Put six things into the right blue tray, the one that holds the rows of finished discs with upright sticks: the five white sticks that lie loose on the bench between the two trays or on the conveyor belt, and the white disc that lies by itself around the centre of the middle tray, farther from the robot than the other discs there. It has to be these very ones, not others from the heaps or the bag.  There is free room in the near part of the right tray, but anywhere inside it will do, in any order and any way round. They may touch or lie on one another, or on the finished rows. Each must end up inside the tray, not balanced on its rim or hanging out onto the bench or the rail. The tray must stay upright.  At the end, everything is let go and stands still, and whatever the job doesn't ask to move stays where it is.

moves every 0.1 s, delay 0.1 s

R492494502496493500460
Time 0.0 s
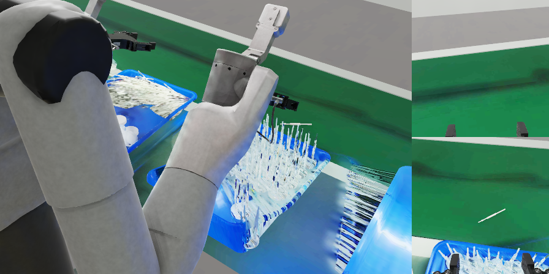C538 R533622437539558572588500452070e479614323 L458634525567532567570501429070e361622423

R485488503492486499460
R485480505492484497460
R485481505491483497474
R489482502489483495486e576444492
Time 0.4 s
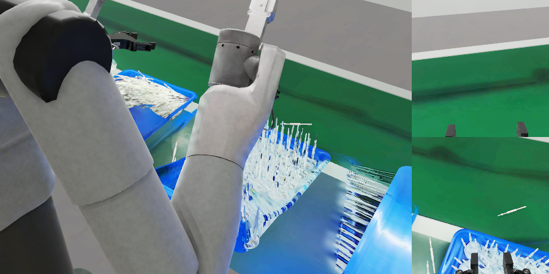C538 R524619439523566572595499470023e494607322 L458634525567532567570501429070e361622423

R493481502490484495495
R494480503491484495500
R491481504491484496500e547440511
R491480504491485496500e540437515
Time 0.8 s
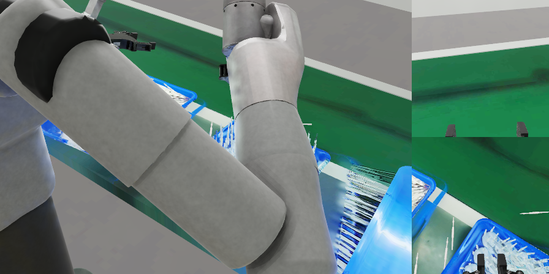C538 R516614440506575565600495496014e518586322 L458634525567532567570501429070e361622423

R494478504491485495500
R493476506492484496500
R492476507492484496500
R493475507493485496500
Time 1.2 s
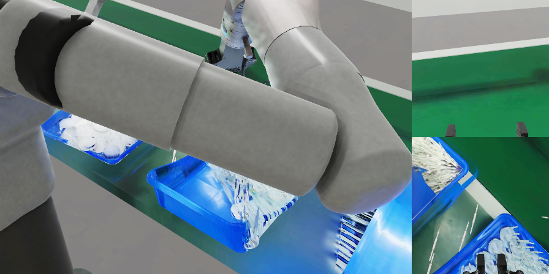C538 R509609440492584553598495521014e531564330 L458634525567532567570501429070e361622423

R491474508493485496500
R488476509493484496500
R487477509493484497500
R486478508492484498500
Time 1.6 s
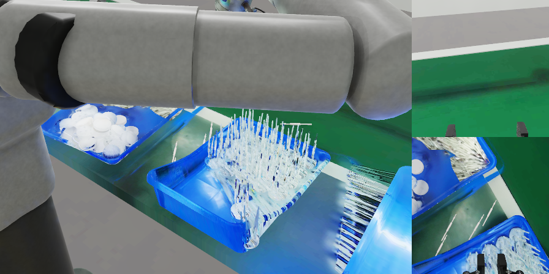C538 R503602441484591539590497544014e534546340 L458634525567532567570501429070e361622423

R485480507492484498500e493455532
R492487506496490498500e494468519
R502492505500497497500
R502498501
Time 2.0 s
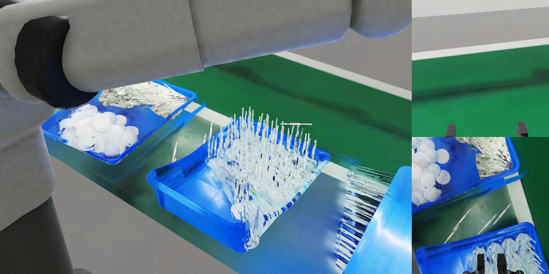C538 R498596443479594528581501559014e533533350 L458634525567532567570501429070e361622423

hold
hold
R501514504498504499500
R502529507496508498500
R499538507494509499500
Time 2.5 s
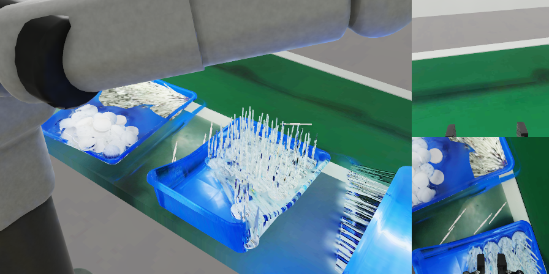C538 R499597444481594528582499557014e533534350 L458634525567532567570501429070e361622423

R497524504496505501500e498503513
R500524504496507500500
R504529508495511498500
R501531505494509498500e495500521
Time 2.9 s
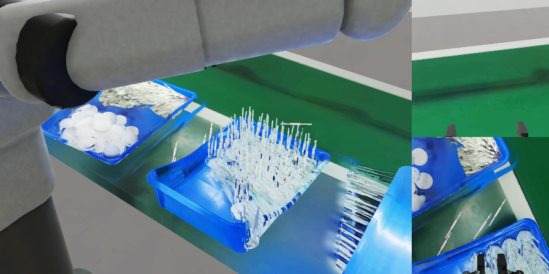C538 R500610448486596524590502544014e532538358 L458634525567532567570501429070e361622423

R500531505493510498500e494500524
R502532508493513498500
R501525506495509498500
R500528505494509498500
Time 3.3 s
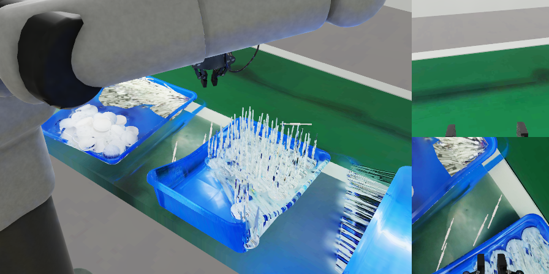C538 R501622450492598517596503529014e529539367 L458634525567532567570501429070e361622423

R501533507493513498500e487495530
R500528505494509499500e487489526
R505524506495508497500
R504527509495511497500
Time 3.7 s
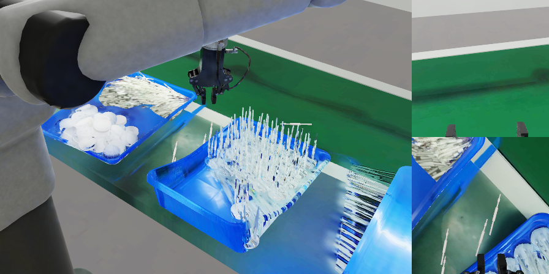C538 R501634452495599510599504514014e525539376 L458634525567532567570501429070e361622423

R502530506494510498500
R500526505495507499500e486506522
R501522505497505499500e488504518
R500518504498504499500
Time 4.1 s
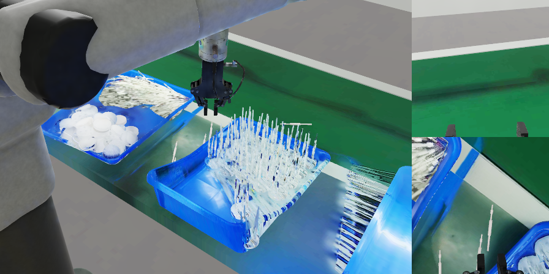C538 R502644455498600504600502500014e520541385 L458634525567532567570501429070e361622423

R499514502498504499500
R500513501498503499500
R500510501
R500509501498502500500
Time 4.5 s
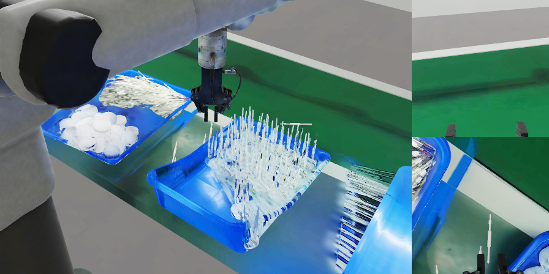C538 R502649457500600502600501495014e518544389 L458634525567532567570501429070e361622423

R500509501
R500509501499502499500
R500509500
R499506500
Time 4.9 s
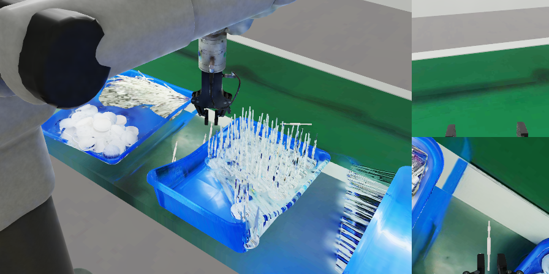C538 R503652457500600501600500493014e516546390 L458634525567532567570501429070e361622423

R499503499
hold
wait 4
R499504500
R499506500
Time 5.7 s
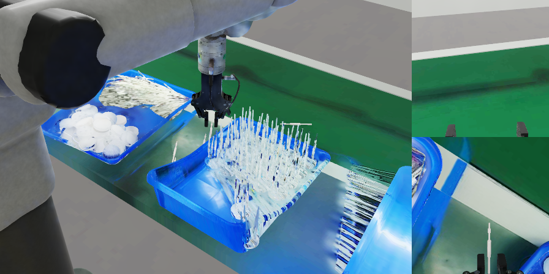C538 R502653457500600501600500492014e516546391 L458634525567532567570501429070e361622423

R500508501499501500500
R501508501
R500507501
R500506501
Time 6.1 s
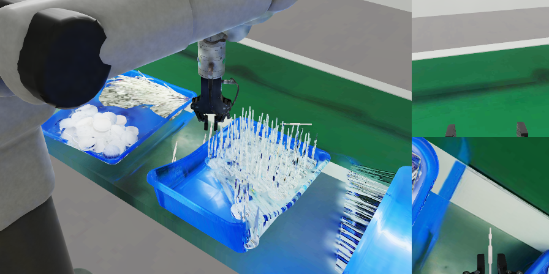C538 R502656458500600500600500491014e515548392 L458634525567532567570501429070e361622423

R500506501
R500507500
R500507500
R500506500
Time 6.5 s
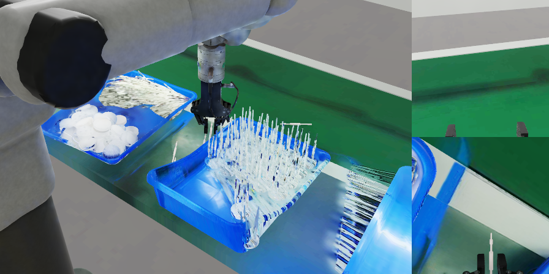C538 R502658458500600500600500492014e514550392 L458634525567532567570501429070e361622423

R500505501
R500506500
R500500500
hold
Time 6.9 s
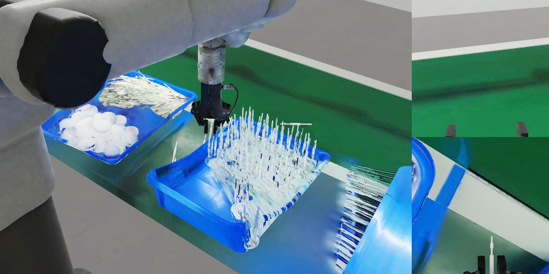C538 R502659458500600500600500491013e514551393 L458634525567532567570501429070e361622423

R500499500
hold
R500501500
R500502499
R500503499500500500495
R500504499500500500495
R501503499500500500488
R501503499500500500492
R501501500
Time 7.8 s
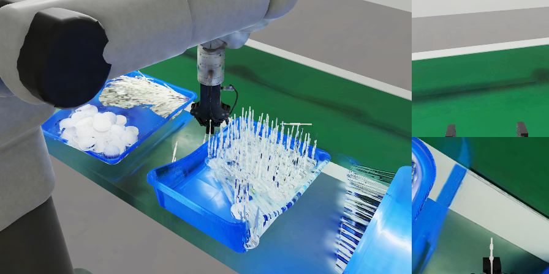C538 R502660458500600500600500492002e514551393 L458634525567532567570501429070e361622423

hold
R501494499
R501487499
R503472501
R503461503
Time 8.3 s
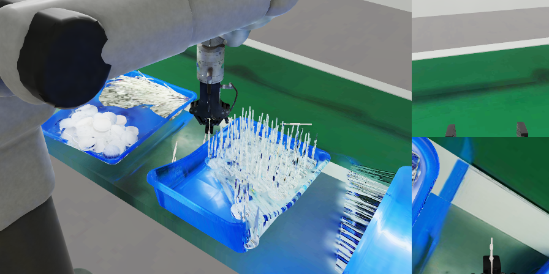C538 R501657457499600499600501491002e515549392 L458634525567532567570501429070e361622423

R503472504
R503488503
R502497501
R502498501
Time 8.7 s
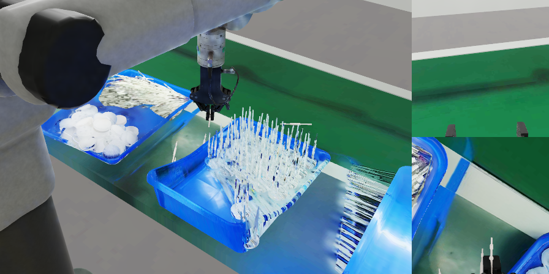C538 R502649457500600500600500492002e516544391 L458634525567532567570501429070e361622423

R502498501
R502498501
R502498501
R502498501
R501498501
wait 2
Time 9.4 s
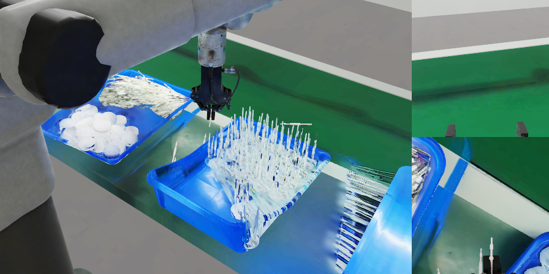C538 R502648458500600500600500491002e517543390 L458634525567532567570501429070e361622423

hold
R493485485500497500499
R487470469500495500499
R486473466500494500499
R487484469500495499499
R484491468500495500499
